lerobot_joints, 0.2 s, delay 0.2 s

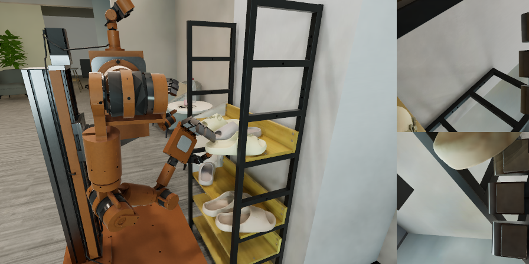R joints 87 -101 -113 -55 -13 -81 -106, 327 -151 861, 38 -92 0, 14 5 -99, 36, tips -135 -53 131, -136 -97 128, -112 -123 127, -89 -147 114. L joints -127 -43 -3 84 -19 110 -141, 282 225 962, 85 -49 -16, 25 11 96, 76, tips -135 52 134, -168 138 127, -145 167 126, -117 190 115. Camera -31 -916 1230, 35 87 -34, 93 -37 0
{"right_j1.pos": 86.8, "right_j2.pos": -100.8, "right_j3.pos": -112.7, "right_j4.pos": -54.8, "right_j5.pos": -12.8, "right_j6.pos": -80.7, "right_j7.pos": -106.4, "right_grip.pos": 31, "right_thumb_x.pos": -135.0, "right_thumb_y.pos": -53.0, "right_thumb_z.pos": 130.7, "right_index_x.pos": -136.4, "right_index_y.pos": -96.9, "right_index_z.pos": 128.3, "right_middle_x.pos": -111.8, "right_middle_y.pos": -123.1, "right_middle_z.pos": 127.3, "right_ring_x.pos": -88.6, "right_ring_y.pos": -147.3, "right_ring_z.pos": 113.7, "left_j1.pos": -126.7, "left_j2.pos": -42.7, "left_j3.pos": -3.2, "left_j4.pos": 84.3, "left_j5.pos": -19.4, "left_j6.pos": 109.8, "left_j7.pos": -141.3, "left_grip.pos": 63, "left_thumb_x.pos": -134.7, "left_thumb_y.pos": 52.3, "left_thumb_z.pos": 134.0, "left_index_x.pos": -168.4, "left_index_y.pos": 138.0, "left_index_z.pos": 126.9, "left_middle_x.pos": -144.8, "left_middle_y.pos": 167.3, "left_middle_z.pos": 126.3, "left_ring_x.pos": -116.7, "left_ring_y.pos": 190.1, "left_ring_z.pos": 114.9}

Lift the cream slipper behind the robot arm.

{"right_j1.pos": 86.8, "right_j2.pos": -100.8, "right_j3.pos": -112.6, "right_j4.pos": -54.7, "right_j5.pos": -12.9, "right_j6.pos": -80.7, "right_j7.pos": -106.3, "right_grip.pos": 0, "right_thumb_x.pos": -141.7, "right_thumb_y.pos": -62.8, "right_thumb_z.pos": 117.7, "right_index_x.pos": -144.4, "right_index_y.pos": -100.7, "right_index_z.pos": 118.2, "right_middle_x.pos": -75.9, "right_middle_y.pos": -81.1, "right_middle_z.pos": 76.1, "right_ring_x.pos": -57.3, "right_ring_y.pos": -107.5, "right_ring_z.pos": 64.5, "left_j1.pos": -126.7, "left_j2.pos": -42.7, "left_j3.pos": -3.2, "left_j4.pos": 84.3, "left_j5.pos": -19.4, "left_j6.pos": 109.8, "left_j7.pos": -141.3, "left_grip.pos": 62, "left_thumb_x.pos": -134.8, "left_thumb_y.pos": 52.3, "left_thumb_z.pos": 134.0, "left_index_x.pos": -167.7, "left_index_y.pos": 137.4, "left_index_z.pos": 127.0, "left_middle_x.pos": -144.4, "left_middle_y.pos": 167.0, "left_middle_z.pos": 126.3, "left_ring_x.pos": -116.3, "left_ring_y.pos": 189.7, "left_ring_z.pos": 115.0}
